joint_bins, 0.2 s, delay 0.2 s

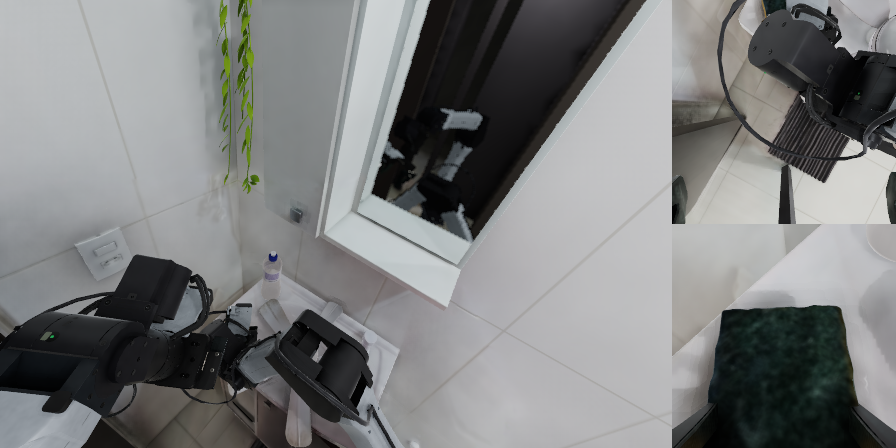R joints 36 134 71 16 33 38, 468 1 18, 78 -10 -61, -20 -97 -10, 57. L joints -26 83 86 -70 -1 0, 293 93 290, 36 -16 -92, -43 -90 -1, 97. Camera 48 23 763, 67 -42 -61, -39 -90 19

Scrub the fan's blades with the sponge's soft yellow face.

128 128 128 127 128 129 110 128 128 128 128 128 128 255
